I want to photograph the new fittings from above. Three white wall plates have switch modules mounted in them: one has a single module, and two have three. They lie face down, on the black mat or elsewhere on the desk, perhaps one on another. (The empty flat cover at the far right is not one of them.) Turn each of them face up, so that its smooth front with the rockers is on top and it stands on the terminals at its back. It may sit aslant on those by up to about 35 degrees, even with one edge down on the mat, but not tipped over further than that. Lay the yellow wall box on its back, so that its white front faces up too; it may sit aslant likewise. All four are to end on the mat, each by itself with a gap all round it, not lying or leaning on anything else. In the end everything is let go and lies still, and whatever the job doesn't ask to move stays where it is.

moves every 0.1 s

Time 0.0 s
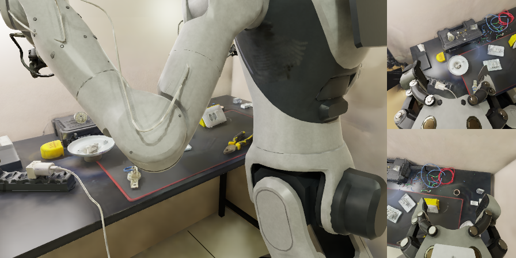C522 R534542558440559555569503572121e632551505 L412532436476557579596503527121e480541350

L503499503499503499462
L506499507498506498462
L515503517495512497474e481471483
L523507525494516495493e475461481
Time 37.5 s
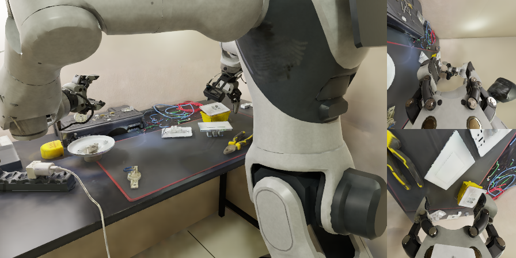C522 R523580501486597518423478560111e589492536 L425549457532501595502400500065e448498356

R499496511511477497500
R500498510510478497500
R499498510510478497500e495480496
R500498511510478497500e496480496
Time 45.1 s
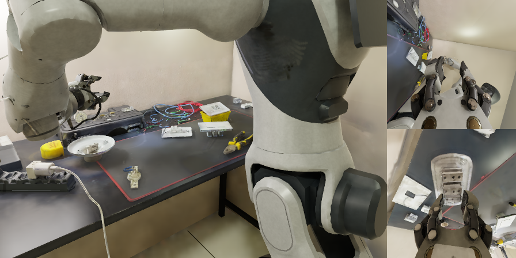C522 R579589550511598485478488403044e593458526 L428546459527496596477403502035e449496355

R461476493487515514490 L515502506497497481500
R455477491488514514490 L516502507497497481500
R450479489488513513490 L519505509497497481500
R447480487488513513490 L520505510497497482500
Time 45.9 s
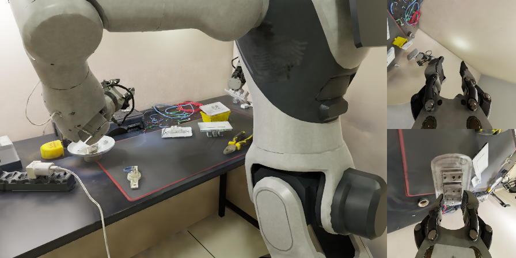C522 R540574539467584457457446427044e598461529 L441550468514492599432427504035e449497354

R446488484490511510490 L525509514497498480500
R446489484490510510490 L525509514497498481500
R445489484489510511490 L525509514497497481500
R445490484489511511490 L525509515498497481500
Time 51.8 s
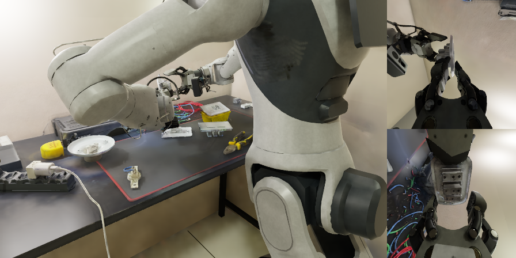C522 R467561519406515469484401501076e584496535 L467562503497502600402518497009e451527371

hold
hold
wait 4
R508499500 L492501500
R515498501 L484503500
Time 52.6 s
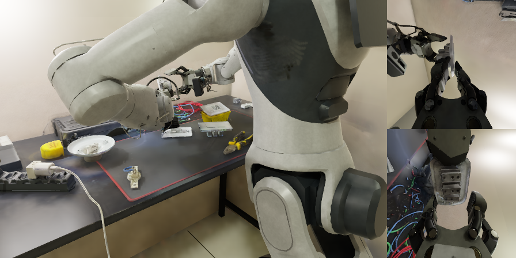C522 R469560519406515468484401501076e586495535 L466562503498502600402519498009e451526370

R520498502497504497500 L479503496498499507492
R521498501495508494500 L481502493497499513492
R517499496492511491500 L490502488496500518492
R512500495490514488500 L496503484494500521492
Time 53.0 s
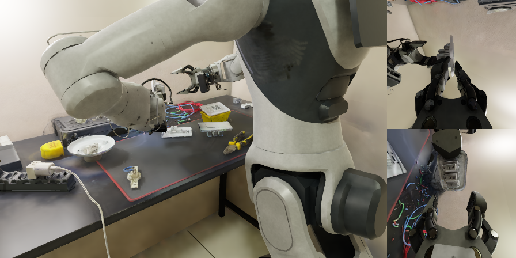C522 R476560519405523480474404513076e592490537 L461563500496506600400497497009e449522368

R508501491489514487500 L503503477493500522492
R506501489489514488500e508493501 L507502473494500523492
R504502487489514488500e505497500 L511504469494501522492
R504504486489515488500 L513506467493501521492
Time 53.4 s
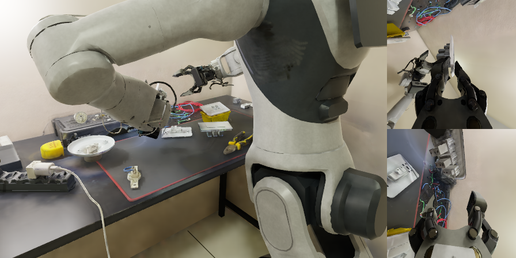C522 R479562517407537495463413532076e595486537 L463564490494512599405468498009e449515363

R503504485490514489500 L515506465493500520492
R501505482490512489500 L517506465494500519492
R500505483490511490500 L517507466494501518492
R499505483491510490500 L516507467494500517492
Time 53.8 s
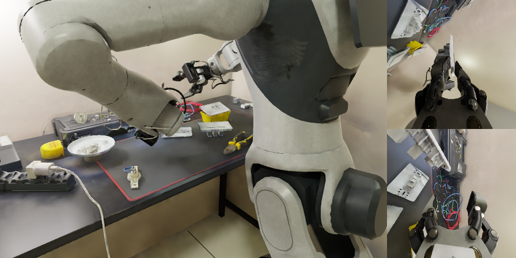C522 R480565512416554509459427555076e591485536 L470566475489519598422438503009e449507357

R500507484492510490500 L515507470494500516492
R499506485492509492500 L515508472495500514492
R498506486493509493500 L513507474496500513492e506496490
R498506488494509493500 L513508475495500512492e506497490
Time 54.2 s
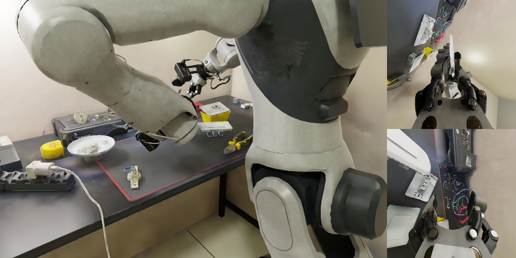C522 R480568507426566514460440569076e585487534 L476568464484522596437423507008e451505354

R497506488493508493500 L511508476495500513492
R498506489493508493500e488510497 L511508477496500513492
R497506491494509493500 L511509478496500512492
R497507490493509492500 L512509479495500512492
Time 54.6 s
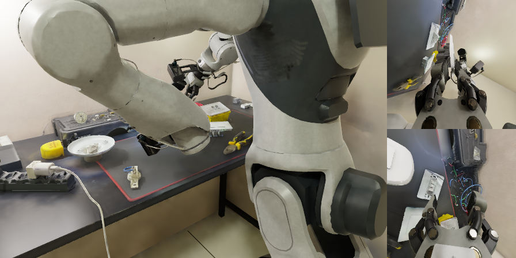C522 R480570504435574517463450578076e580489533 L480571456480523595452413511008e452505352

R497507489493510492500 L512510479495500514492
R497507489492510492500 L512511479495500515492
R497509488491511491500 L511515480494500516492
R497510489491513490500 L511516481494500516492
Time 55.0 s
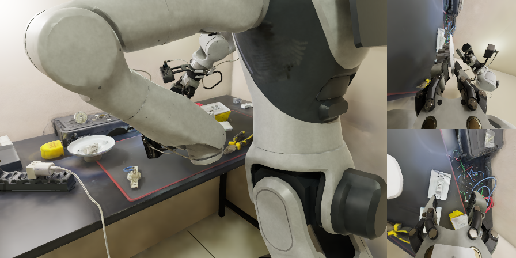C522 R480574500450585517473466590076e573492530 L486575448474525593476405519008e455509350

R496511488491513489500 L509517484495500515492
R496511489490514489500 L507518486496500513492
R496510491490513490500 L504521491497500508492
R497510493491511491500 L503524494498500504492e512517496
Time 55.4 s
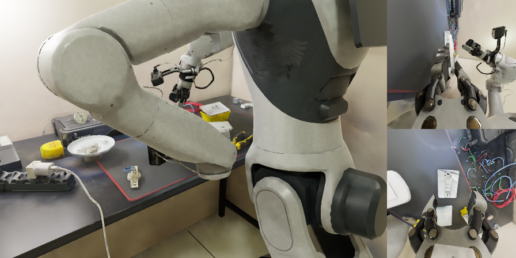C522 R480578496466593513485481597076e566496526 L488581444471525592491403523008e457515350

R497509495494509493500 L500519497e510513496
R498509496495507494500 L499515498
R499508497497504496500e495512496 L499509500
R499507499e498511498 L499506500
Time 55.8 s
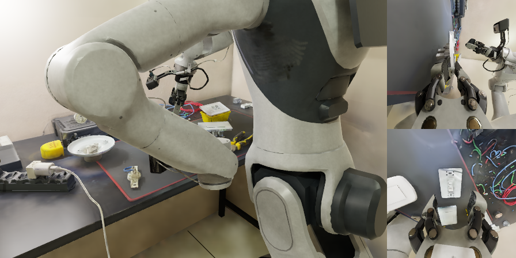C522 R479581495475596510494488599076e563500523 L489587443470525592492403524008e460519349

R499505497 L499503500
R499502498 L499502500
L499501500
L498501500
L498501500
L498501500
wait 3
L500502499
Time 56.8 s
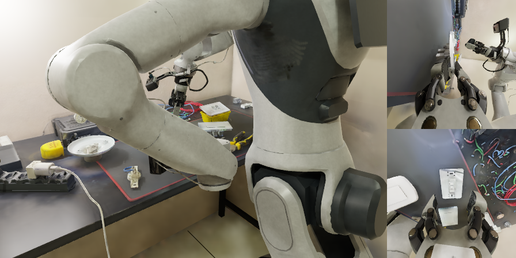C522 R479582495475596509494489599076e562501523 L488588443470525592492403524008e460520349

L500504499
L500505500
L501504501
L501504501
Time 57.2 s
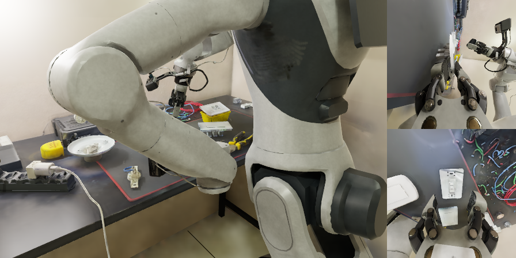C522 R479582495475596509494489599076e562501523 L488590443470525592493403524008e461521349

L501504501
L501505500
L501505500
L501504501
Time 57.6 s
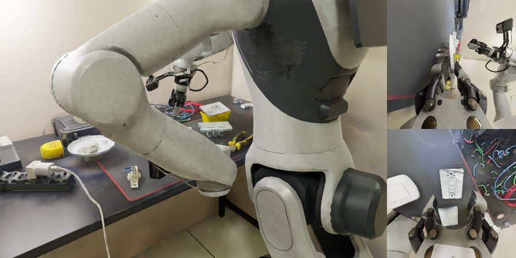C522 R479582495475596509494489599076e562501523 L488591443470524592493403523008e461522349

L501505500
L500500500
L500500500500500500492
hold
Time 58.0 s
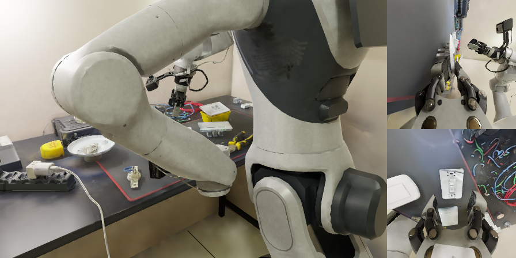C522 R479582495475596509494489599076e562501523 L488591443470524592493403523008e461522349

hold
hold
hold
R500504501500500500477 L501501500500500500540
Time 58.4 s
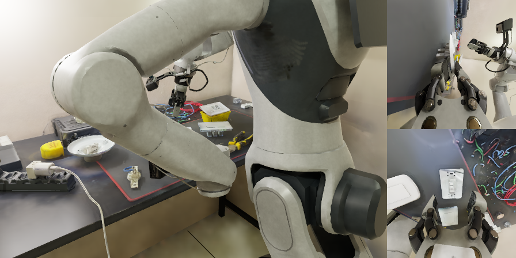C522 R479582495475596509494489599072e562502523 L488591443470524592493403523012e461522349

R499508501500500500477 L500501500500500500540
R499514501500500500486 L500500500500500500537
R498519501 L500500500500500500517
R500521502 L503500491500500500505
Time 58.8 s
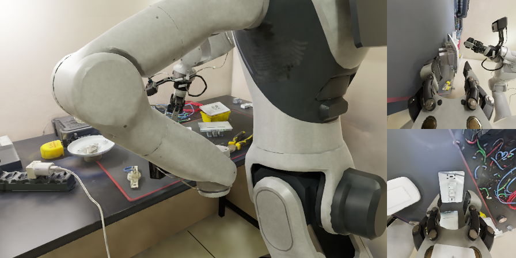C522 R478588495474596509494489599054e562505522 L488591443470523593493403522052e461522349

R500521502 L506500482
R501518502 L507493478
R501515501 L505485481
R501512501 L505483486
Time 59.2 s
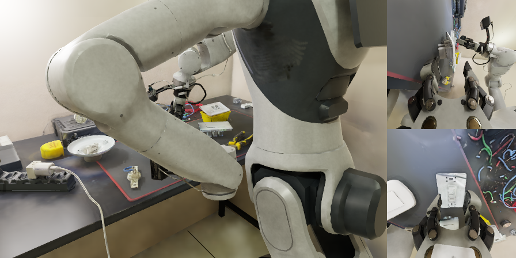C522 R478594496475596509494489599054e561508521 L490587436470523593493403522053e461518347

R501509501 L503488490
R501507501 L502490493
R501506500 L502490495
R501505500 L502491496
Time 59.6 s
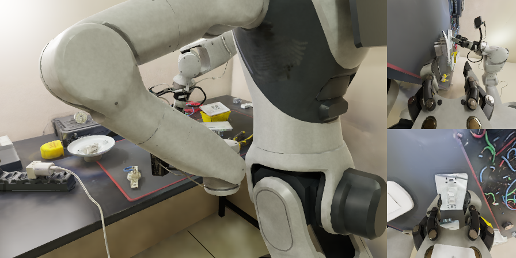C522 R478597496475596509494489599054e561509521 L491583434470523593493403522053e460515347

R501504501 L501493496
R501503501 L501494497
R501503501 L501495497
R501503501 L501495497
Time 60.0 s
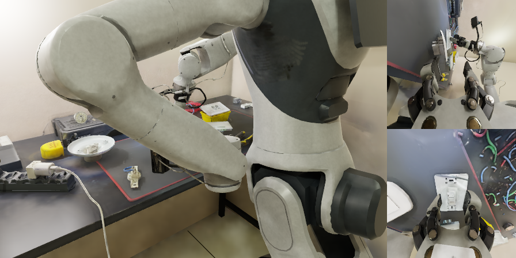C522 R478598496475596509494489599054e561510520 L492580433470523593493403522053e459513346

R501503501 L501495497
R501503500e502506500 L501495498
R501503500e502506500 L500496498
R501502500 L500498499e503497496
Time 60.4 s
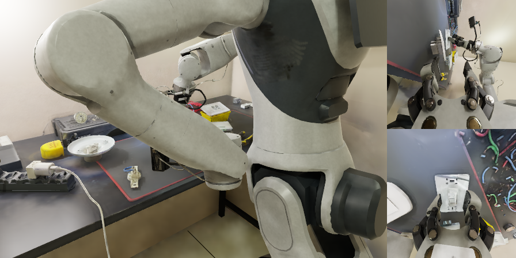C522 R478599496475596509494489599054e561512520 L492579432470524593493403522053e459511346

R501501502 Le503498496
R501500502
hold
hold
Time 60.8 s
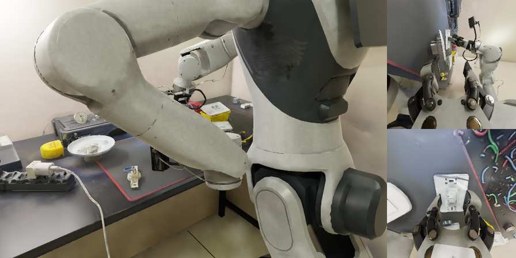C522 R478599496475596509494489599054e561512520 L492579432470524592493403523053e459511345

hold
hold
R500500500500500500460 L500500500500500500540
R500500500500500500460 L500500500500500500540
R500500500500500500460 L500500500500500500540
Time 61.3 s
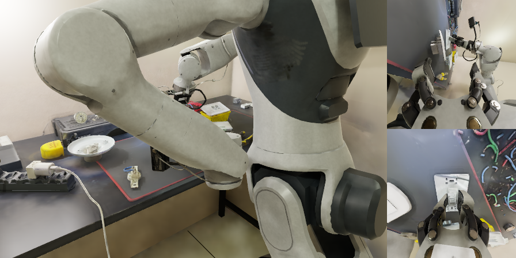C522 R478599496475596509494489599022e561512520 L492579432470524592493403523090e459511345

R500500500500500500478 L500500500500500500523
R500500500500500500481 L500500500500500500511
R500500500500500500481
R500500500500500500481
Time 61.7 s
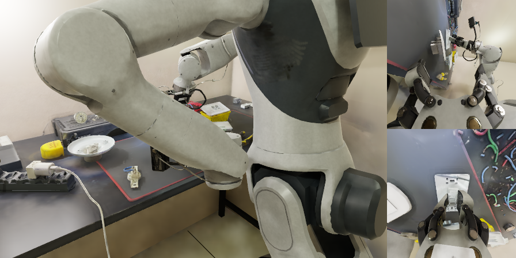C522 R478599496475596509494489599020e561512520 L492579432470524592493403523107e459510345

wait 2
L500495500
L500490500
L499481500501501501500
L499474501501502502500
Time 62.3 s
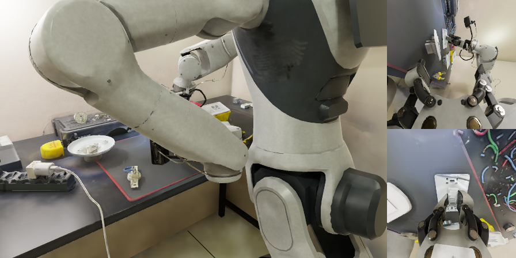C522 R478599496475596509494489599020e561512520 L492574432471523593493403522107e458508345

R500491500 L499472508502506504500
R500483500 L498473514504510507500
R499469500496500503490 L496475522506511508500
R500460501491501505490 L495478527506510508500
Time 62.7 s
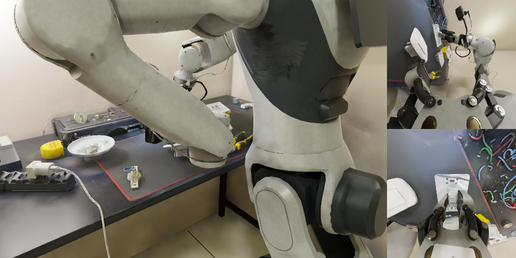C522 R478590496473596505494493600020e565509523 L492563439482515597505401516107e454499348

R501460506485502509490 L494481531506509508500
R501464508481502512490 L494484533506509508500
R505469512479503512490 L494486534505509507500
R506470513479503512490e545518515 L494488535505509507500
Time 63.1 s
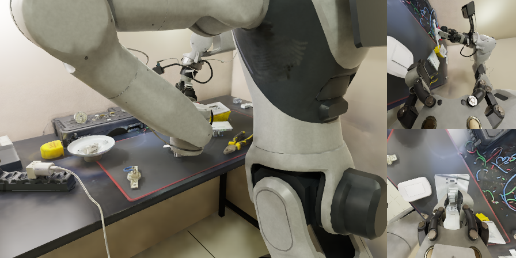C522 R479575498458589479494520598020e580510532 L490557453495507600516402508107e453498350

R507471515479503512490e543520511 L494489535506508507500
R507472514478503512490 L493491535505507507500
R507474516479503512490 L494493536505507507500
R507476518479503512490 L494493536506508507500
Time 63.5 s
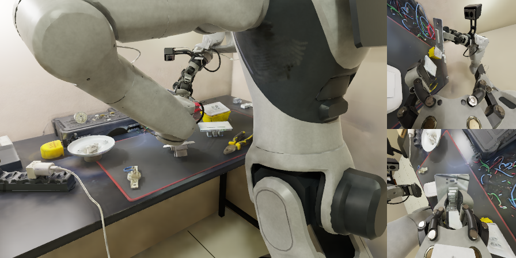C522 R481563502443569455490548587020e595516534 L489554467507501600525403499107e453505351

R508478519479503511490 L494494536505508506500
R508480520479503511490 L493495536505507506500
R507482518479503511490 L494495537506507507500e506532508
R507484518479503511490 L495496537505508507500e507534511
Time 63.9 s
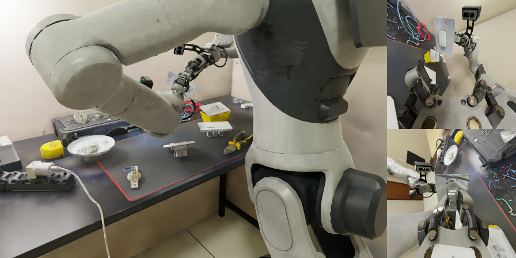C522 R484554507434545440482568571020e603521534 L489553480518496598532406490107e453514354

R506487516479503511490e511522491 L495497536505508507500
R506489515479503511490e507524489 L496497536506508508500
R504492510481503510490 L497498532506508507500
R502495507483502508490 L498498527506508506500
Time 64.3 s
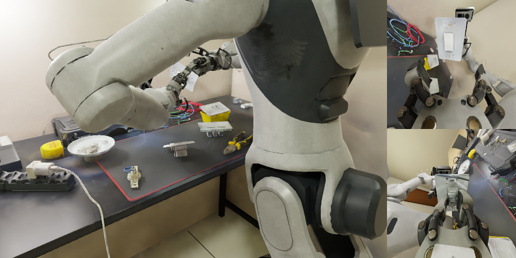C522 R486548513427515434471582550020e607529530 L489552493532492594539410479107e455526362

R502497504487501506490 L499499521504505505500
R501499503490501505490 L501500517502503504500
R500498502493500504490 L503501510
R499500501496500502490 L501501506
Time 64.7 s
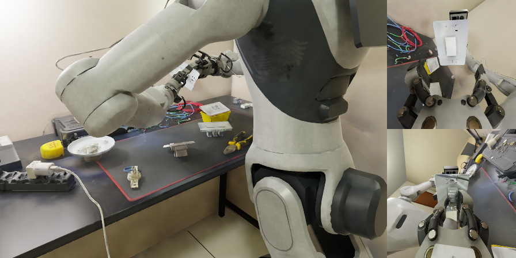C522 R487547514426499433465586537020e606533528 L489552500538490592542413473107e455531368

L501502503
L500501501
hold
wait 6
L504501510500501499500
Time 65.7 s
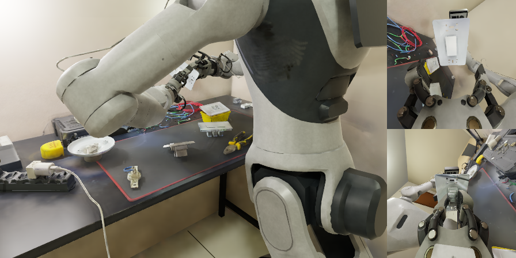C522 R487547514426497433464586536020e605533528 L490552502538490592542413473107e455532369

L508501517
L509498515
L508498512
L508499511
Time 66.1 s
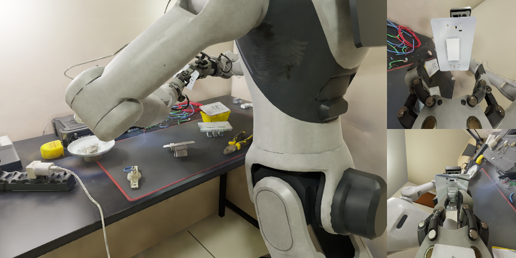C522 R487547514426497433464586536020e605533528 L492552507538490592541413473107e456536374

L507498510
L506499508
L505499507
L505499506
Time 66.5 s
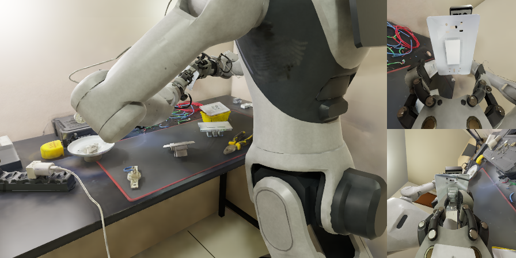C522 R487547514426497433464586536020e605533528 L494552510538490592541413473107e457538377

L504499505
L504500505
L504500505
L504499504
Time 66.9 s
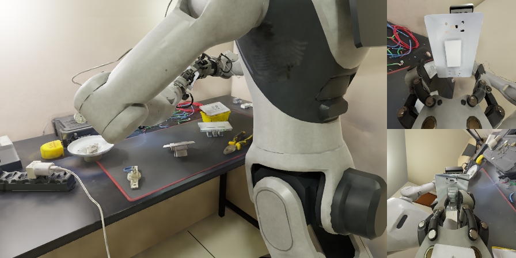C522 R487547514426497433464586536020e605533528 L496552512538490592541413473107e458539378

L502499502
hold
hold
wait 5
L501500501499500500460
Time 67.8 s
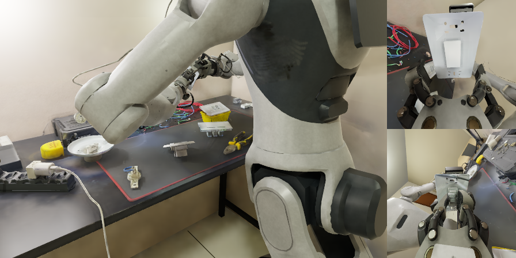C522 R487547514426497433464586536020e605533528 L496552512538490592541413473107e458539379

L500500501499500500460
L501498500500500500465
L499501500500500500474
L499501500500500500474
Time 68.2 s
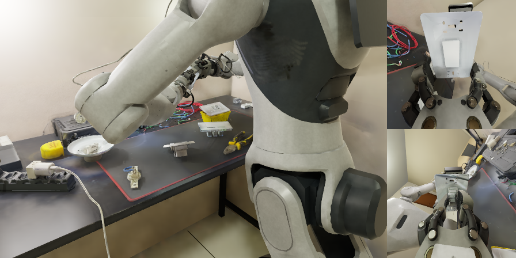C522 R487547514425497433465586536020e605533528 L496552512539490592541413473086e458539379

L499501500499500500474
hold
hold
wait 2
R500499499500500500535
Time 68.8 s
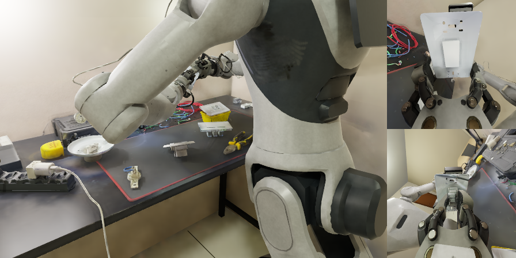C522 R487547515425497433465586536020e605533528 L496552512539490592541413473086e458539379

R500499499500500500535
R500500500500500500527
R500502503500501500509
R500502502
